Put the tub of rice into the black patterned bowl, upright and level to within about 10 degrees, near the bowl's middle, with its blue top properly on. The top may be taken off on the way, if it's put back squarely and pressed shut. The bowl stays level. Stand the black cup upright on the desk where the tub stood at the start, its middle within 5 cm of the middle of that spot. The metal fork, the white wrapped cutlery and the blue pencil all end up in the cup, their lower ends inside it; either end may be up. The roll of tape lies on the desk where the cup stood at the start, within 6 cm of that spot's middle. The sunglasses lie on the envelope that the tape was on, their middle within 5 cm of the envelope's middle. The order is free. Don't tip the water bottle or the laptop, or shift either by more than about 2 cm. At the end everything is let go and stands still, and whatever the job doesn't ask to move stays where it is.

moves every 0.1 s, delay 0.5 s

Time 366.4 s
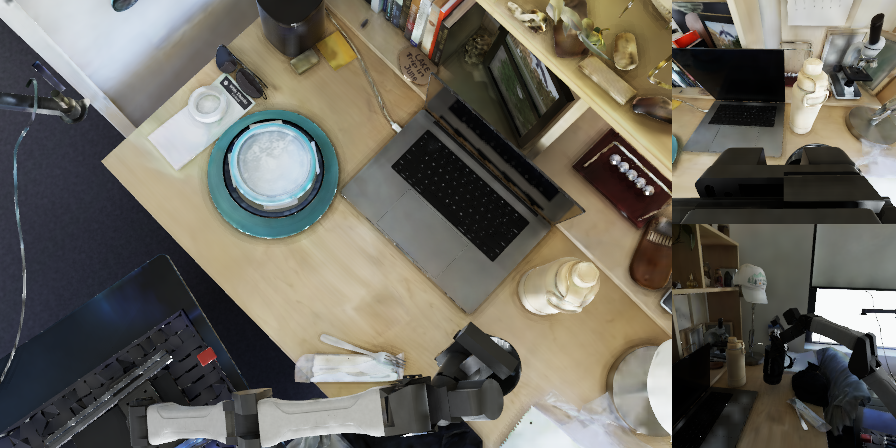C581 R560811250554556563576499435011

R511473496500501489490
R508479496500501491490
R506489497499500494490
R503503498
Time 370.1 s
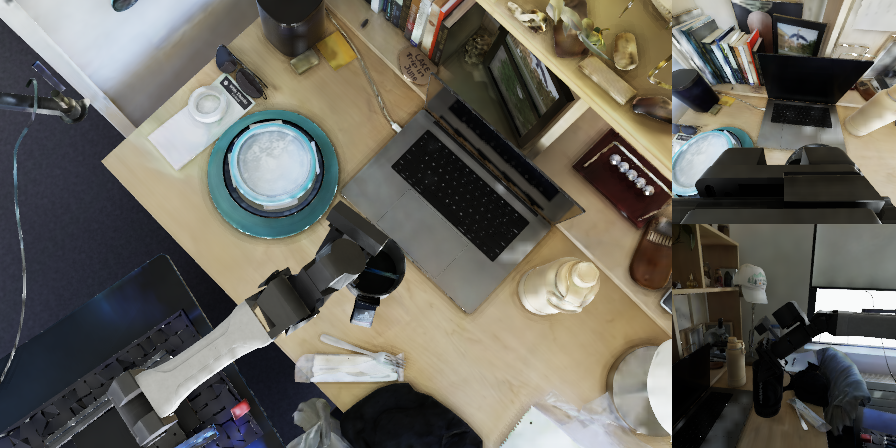C581 R509801292549562561579497439011

R497526502501503499490
R501527500501503498490
R501521502502503498490
R501514503503502498490
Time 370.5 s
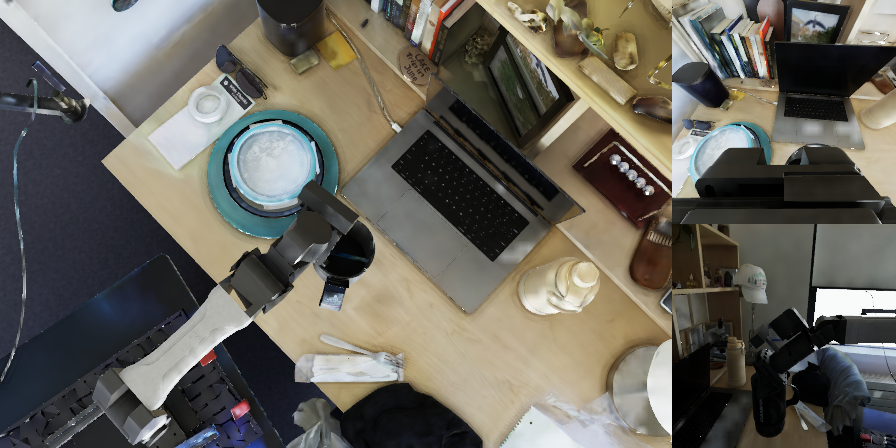C581 R497806298547566558579498438011

R501508504503501497490
R501506504503501497490
R500507503503501498490
R499507502
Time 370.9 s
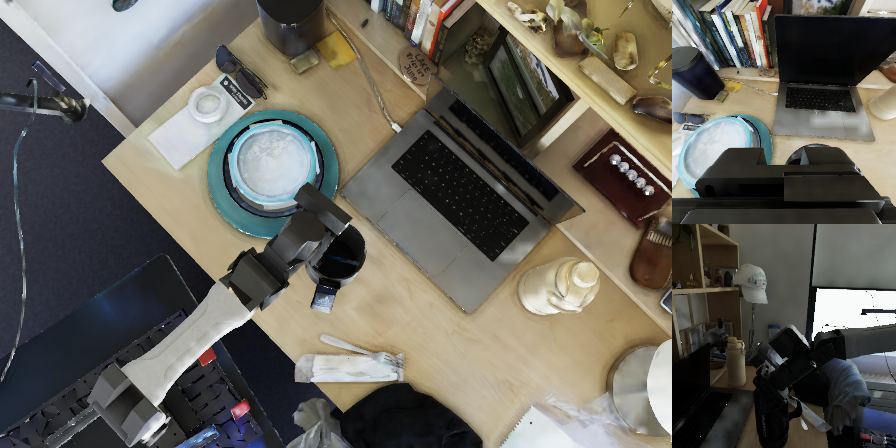C581 R495817298547569556577498437011

R499504502
R499500502
R498499502501501499525
R497500501501501500525
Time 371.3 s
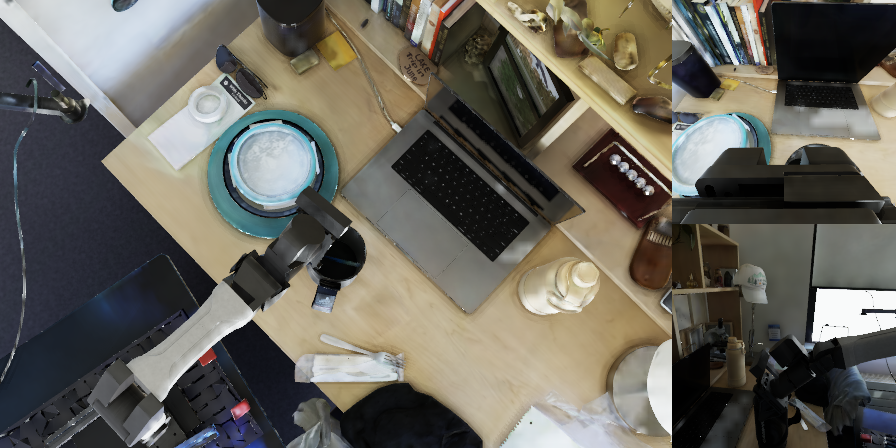C581 R495822298548567556577498436011

R497500500500501500523
R494504498
R493510497498500503500
R493512497497500504500
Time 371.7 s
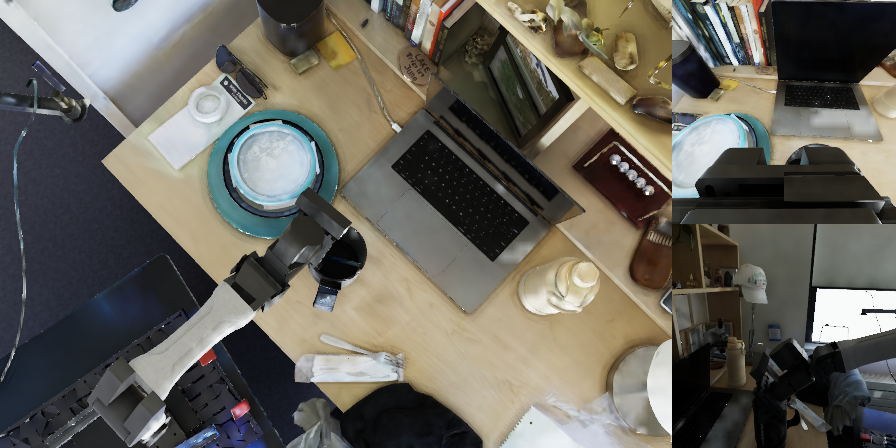C581 R496823299549566557577498436011

R495511497498500504500
R497507498498500503500
R497506498498500502500
R497506498
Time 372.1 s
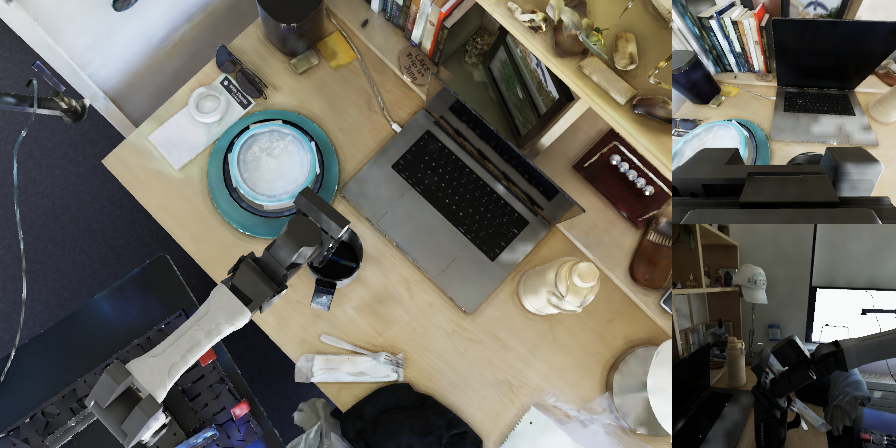C581 R497820300552563558576497436036

R498505499
R499504499
R499504499
R500503500
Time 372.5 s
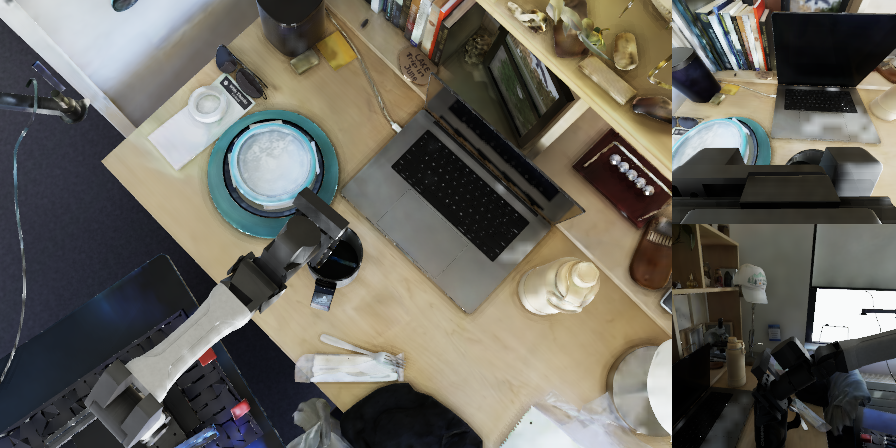C581 R496822299551564558576498435036

R500503500
R501502500
hold
hold
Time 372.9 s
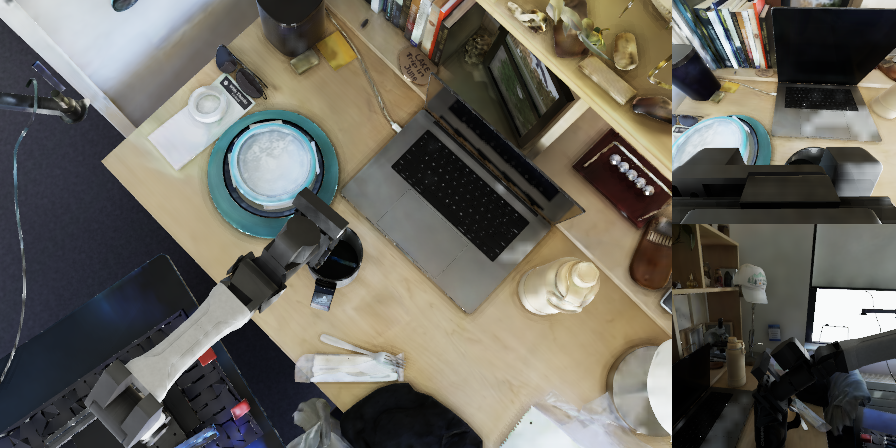C581 R495822299550565557576498436036

hold
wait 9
R500493499
R499486499
R498472498
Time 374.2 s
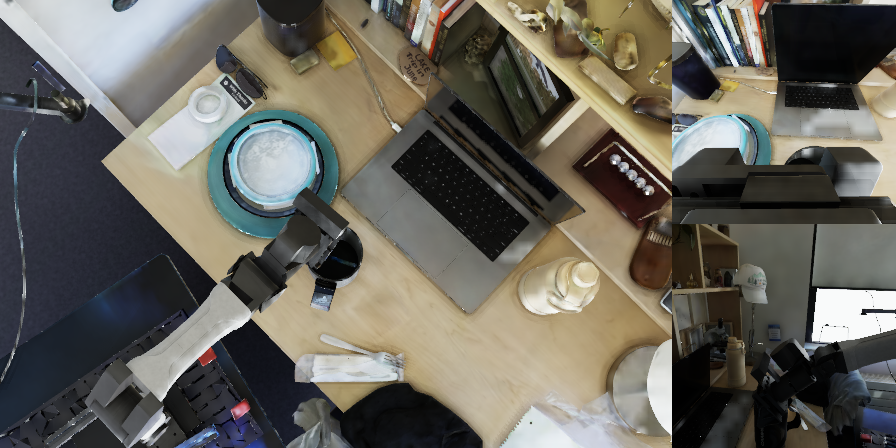C581 R495823299550566557576498436036

R498456497
R500447491502503500500
R499448483501505502500
R499467458498513509500
R499481437496520515500
R502492417495527521500
R502495410494531523500
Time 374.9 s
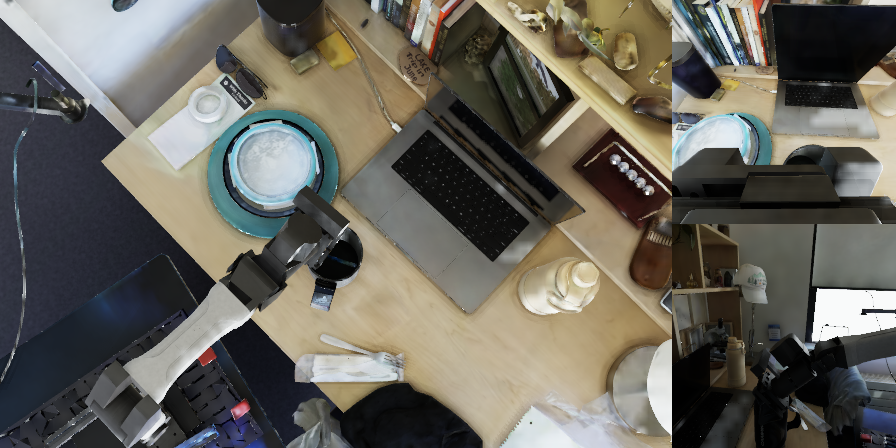C581 R495819298549567556576498436036

R501498415495532524500
R500502423495533525500
R504512436494534526500
R509525446493535529500
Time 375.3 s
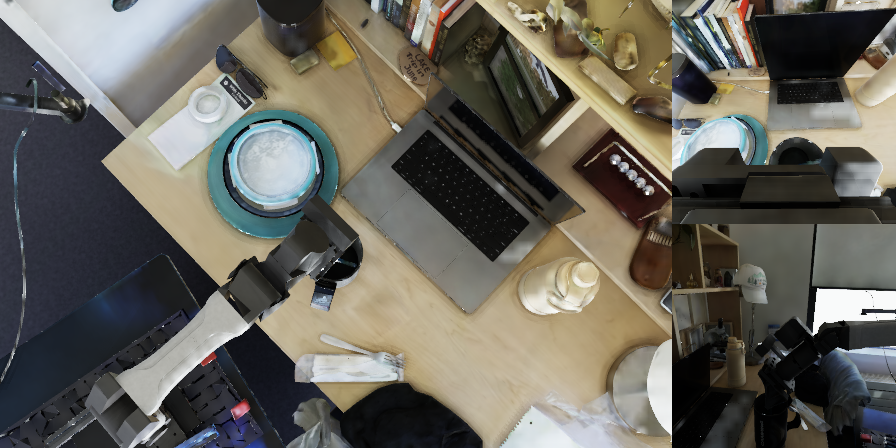C581 R496812288549573548568503427036

R511537460493534530500
R512540469493534529500
R511534478494531525500
R512527483494529520500
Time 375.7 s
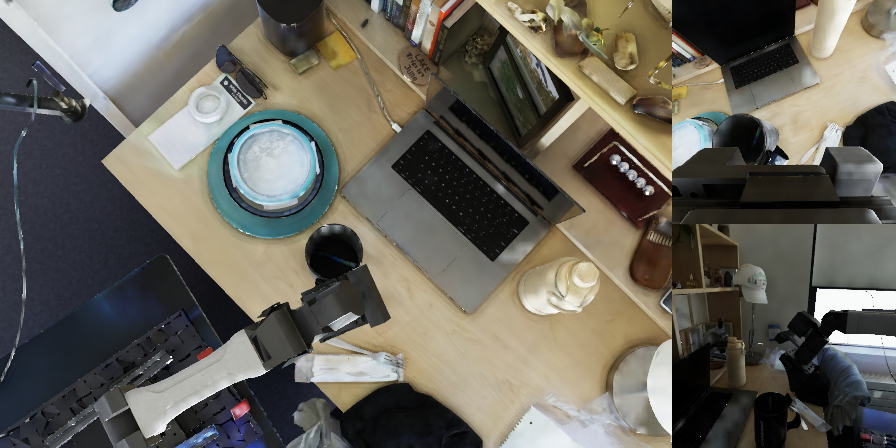C581 R501813262543586527538510408036

R509516487495524515500
R506510489496520512500
R503503492497515508500
R501499494498511505500
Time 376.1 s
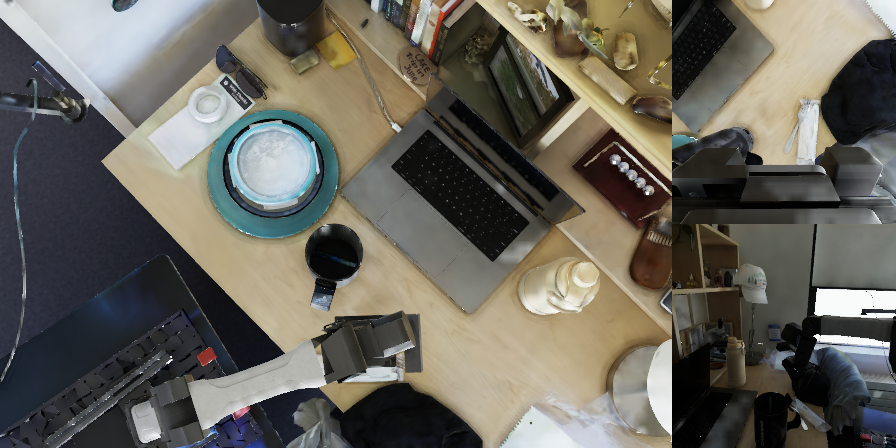C581 R508827249520598507503507400036

R500496495499507502500
R501494496500505501500
R502494497500504499500
R504494497500503499500
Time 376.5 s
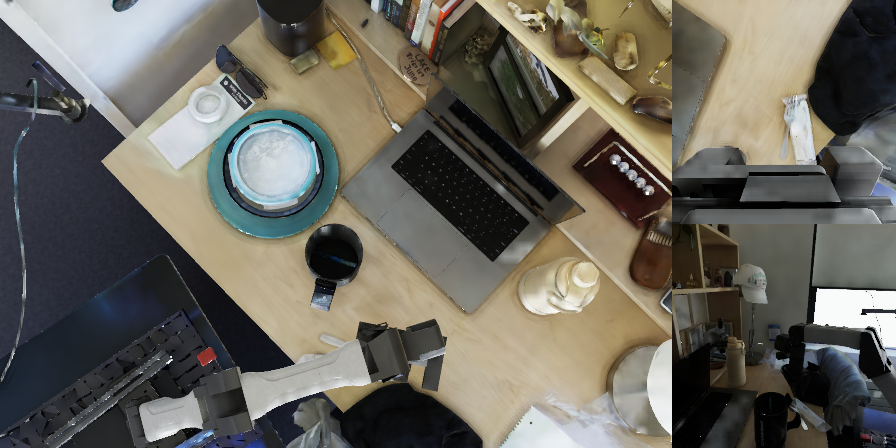C581 R512836246504600499480499402036

R504495497500503498500
R504495497
R504496498
R504496499
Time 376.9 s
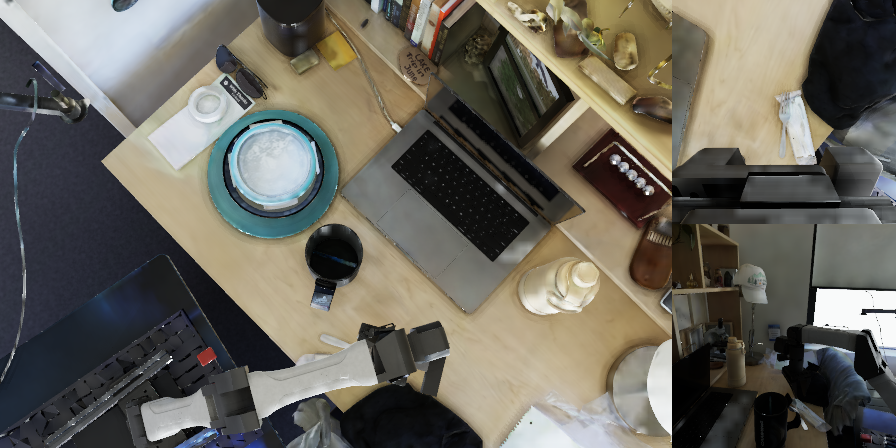C581 R511837245499600497475497403036

R503496500
R502498500
R500499500
hold
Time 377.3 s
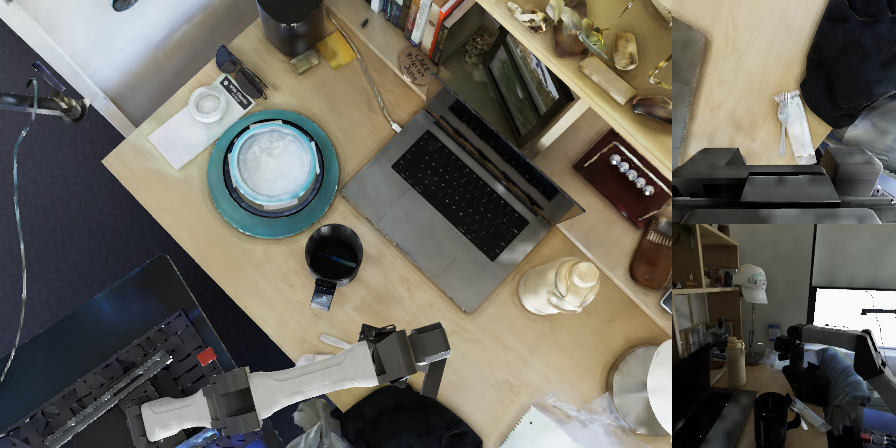C581 R511836245499600497473496404036

R504504499
R508508497
R518517494
R527526491
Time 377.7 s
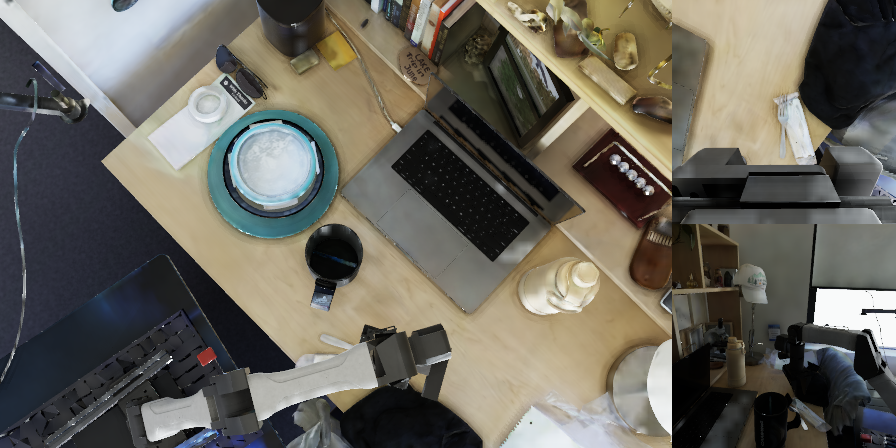C581 R512836244500600497472497404036

R530532490
R527534489500498501500
R518529491500497501500
R512525494500497501500
R508521497500497502500
R507520500500497502500
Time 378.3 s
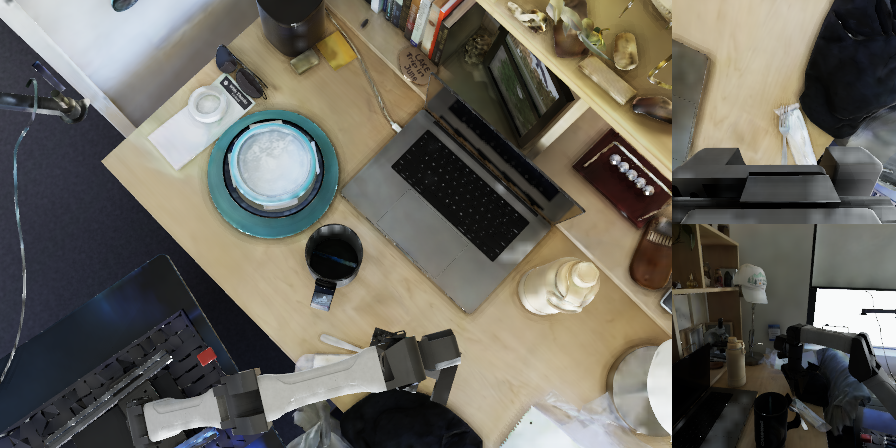C581 R519839243503600497470498405036

R503521500500497502500
R497523499500497503500
R496523499500497503500
R501516500501497499500
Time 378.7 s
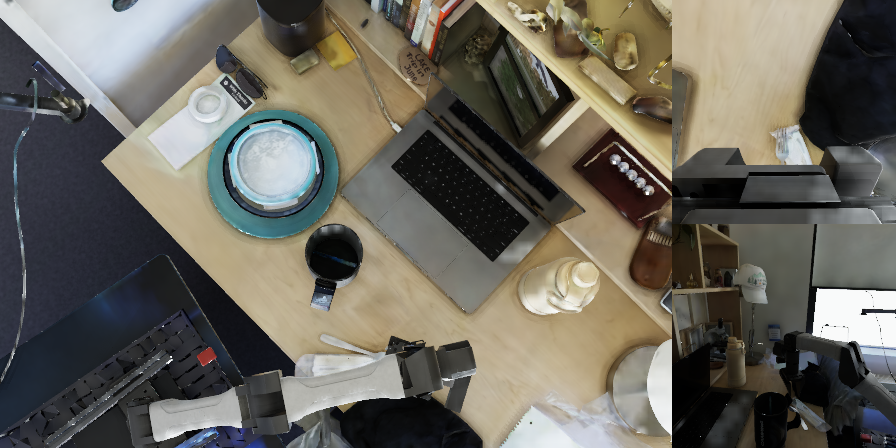C581 R525848240502600497469498405036

R507505501501497496500
R508504501502497495500
R508504501501497496500
R508504501501497496500
